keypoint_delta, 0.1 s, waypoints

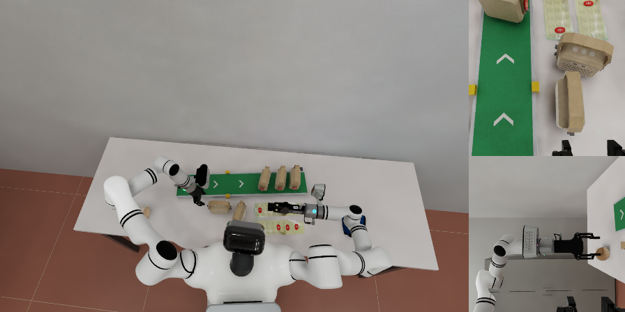R 130 1090 369, -99 7 13, 7 100 -1, 35. L -173 1213 456, 28 96 -1, -3 0 -100, 46. Camera 1398, -2 87 49, 100 2 0

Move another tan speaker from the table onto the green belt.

R500500500500496500500504500 L521514500500500497499500506
